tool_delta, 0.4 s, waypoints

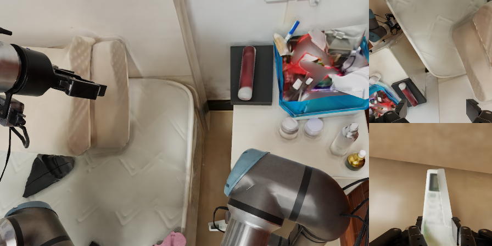R -45 1273 194, -42 91 -2, -5 0 100, 45. L -285 446 351, 27 87 41, -86 2 51, 87. Camera 1356, -17 87 47, 98 19 0

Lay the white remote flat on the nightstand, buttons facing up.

R576478322500500500460 L500500500500500500501
